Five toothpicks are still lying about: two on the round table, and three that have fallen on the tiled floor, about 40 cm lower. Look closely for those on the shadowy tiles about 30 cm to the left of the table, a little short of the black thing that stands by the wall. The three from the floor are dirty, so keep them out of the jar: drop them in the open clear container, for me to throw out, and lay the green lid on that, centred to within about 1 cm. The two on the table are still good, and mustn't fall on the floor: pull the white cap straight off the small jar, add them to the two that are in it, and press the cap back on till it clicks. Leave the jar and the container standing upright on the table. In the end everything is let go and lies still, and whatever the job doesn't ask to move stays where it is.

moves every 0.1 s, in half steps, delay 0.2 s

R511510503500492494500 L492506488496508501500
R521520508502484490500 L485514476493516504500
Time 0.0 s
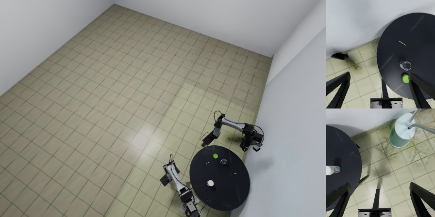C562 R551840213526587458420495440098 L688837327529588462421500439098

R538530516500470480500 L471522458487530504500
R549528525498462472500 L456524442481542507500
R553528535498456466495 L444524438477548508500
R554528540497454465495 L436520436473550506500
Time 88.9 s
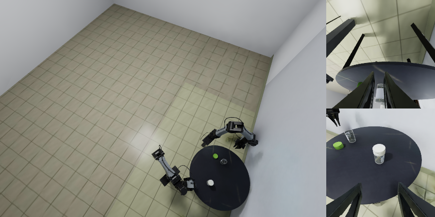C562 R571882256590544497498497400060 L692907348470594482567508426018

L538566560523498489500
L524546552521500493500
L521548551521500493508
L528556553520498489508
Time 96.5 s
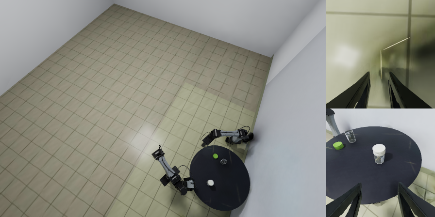C562 R571882256590544497498497400060 L721999396518589542589503455032

L506512506
L504512507
L507514507
L507512507
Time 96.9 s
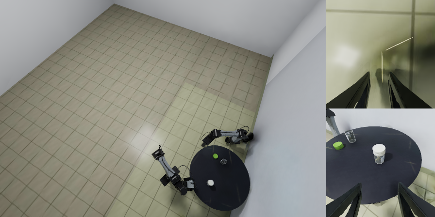C562 R571882256590544497498497400060 L721999396518589542589503454032

L506512506
L504514504
L503516506
L503516506
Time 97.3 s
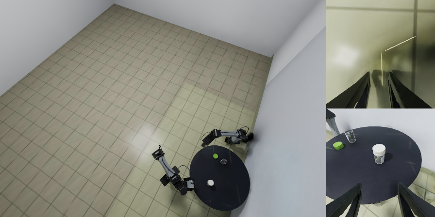C562 R571882256590544497498497400060 L721999396519589542589503454032

L503510506
L501508504
L500500500500500500500
hold
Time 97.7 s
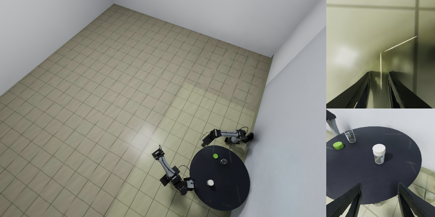C562 R571882256590544497498497400060 L722999397519588543589503454032

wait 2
L500500500500500500468
L500500500500500500468
L500500500500500500491
hold
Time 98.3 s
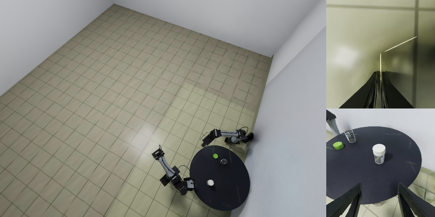C562 R571882256590544497498497400060 L722999397519588543589503455000

hold
hold
L500466500
L500430500
L507404493499502501500
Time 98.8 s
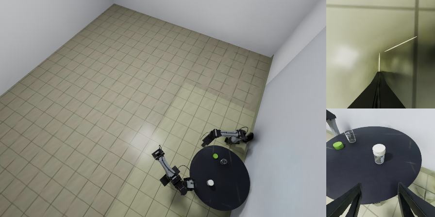C562 R571882256590544497498497400060 L719999397517589543589505455000

L533392488496504498500
L538376470489508503500
L521368452481510509500
L509364439477512514500
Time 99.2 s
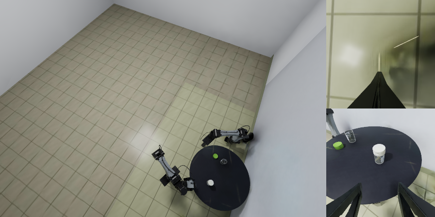C562 R571882256590544497498497400060 L718996396513590542589509454000

L499368429474514516500
L495370425473514515500
L493370426470514512500
L492370425470512512500
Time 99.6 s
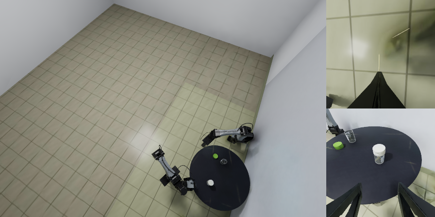C562 R571882256590544497498497400060 L713974388498595531583519448000

L489370425470512512500
L489372425470514509500
L486372425470514509500
L481372427470514509500
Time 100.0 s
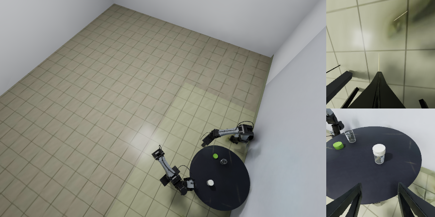C562 R571882256590544497499497400060 L709956380488597521579522443000

L476374426470514509500
L475376424470514506500
L474376423469514505500
L475376422467514503500
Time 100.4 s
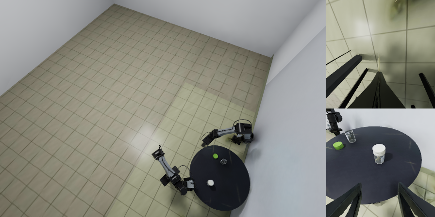C562 R571882256590544497499497400060 L702937371478597511573524436000

L475376419466514505500
L477378415466514502500
L472380413465514501500
L467382410465512501500
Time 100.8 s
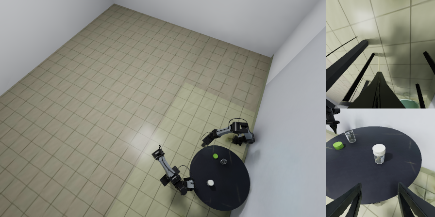C562 R571882256590544497499497400060 L694918362468595502567524429000

L464382407466510502500
L458384404466510502500
L454386403466508502500
L447392401466506505500
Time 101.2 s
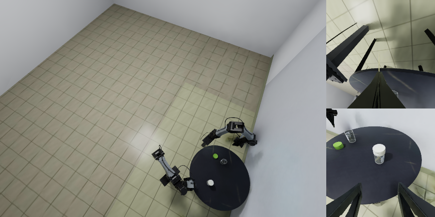C562 R571882256590544497499497400060 L686902350462592493559519422000

L440396400466504508500
L443412405467504509500
L446424411469502511500
L445432417471502511500
